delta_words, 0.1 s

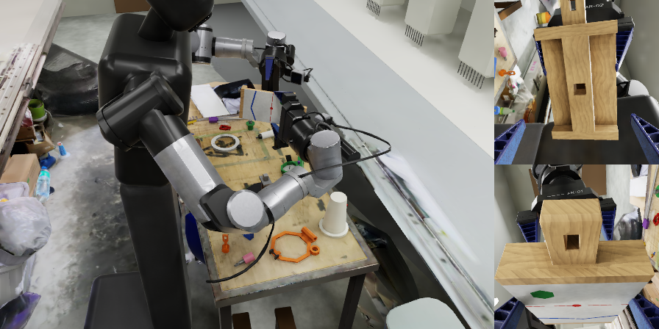R 76 615 1045, -31 5 95, -7 99 -8, 92. L 58 617 1133, -8 5 -100, 0 -100 -5, 100. Camera 905, 0 62 79, 100 0 0

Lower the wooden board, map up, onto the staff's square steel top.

R left 5 down 22 near 12 tipnear 10 cw 7 tipleft 8 close 41 L right 2 down 25 away 42 tipaway 6 ccw 7 tipleft 1 open 1
